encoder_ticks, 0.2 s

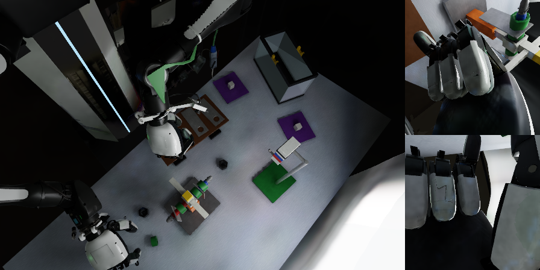R joints -56 -58 50 76 62 -79, 424 -212 35, 34 70 -63, -90 44 1, 44, tips 39 102 69, 40 34 75, 23 74 8, 39 72 -5, 53 72 -17. L joints 10 -73 29 48 62 28, 284 78 145, -35 13 -93, 74 -57 -36, 42, tips 29 -106 73, 31 -38 76, 19 -74 9, 32 -73 -5, 47 -73 -20. Camera 541 -50 857, -27 23 -93, 65 76 0
1412,1389,2618,2908,2749,1149,44,39,102,69,40,34,75,23,74,8,39,72,-5,53,72,-17,2164,1213,2381,2592,2749,2368,42,29,-106,73,31,-38,76,19,-74,9,32,-73,-5,47,-73,-20

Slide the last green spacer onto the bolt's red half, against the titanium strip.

1412,1389,2618,2908,2749,1149,48,39,101,69,40,34,75,23,74,8,39,72,-5,53,72,-17,2135,1265,2414,2456,2735,2401,48,29,-105,73,31,-39,76,19,-74,9,32,-73,-5,47,-73,-20
